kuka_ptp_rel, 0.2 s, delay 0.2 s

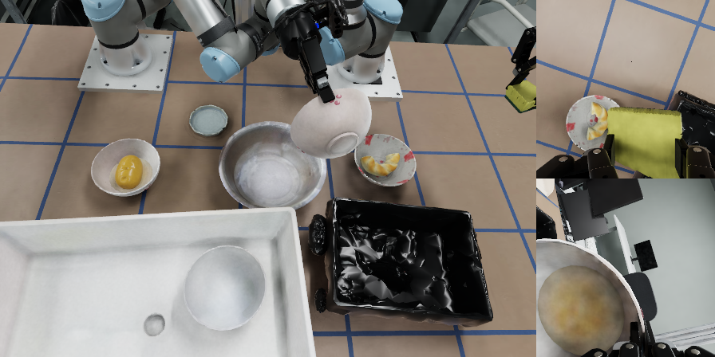R joints 140 -67 112 -217 -121 -69, 448 151 357, 94 32 -14, 22 -23 95, 7. L joints -57 -81 -94 -93 92 -75, 435 506 366, 0 0 -100, 94 35 0, 47. Camera 870 18 798, -50 6 -86, 1 100 6

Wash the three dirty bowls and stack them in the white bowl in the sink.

R: PTP_REL {A1 -2.45, A2 -1.32, A3 0.33, A4 8.20, A5 3.84, A6 9.85}
R: GRIP(0.0)
L: GRIP(7.1)
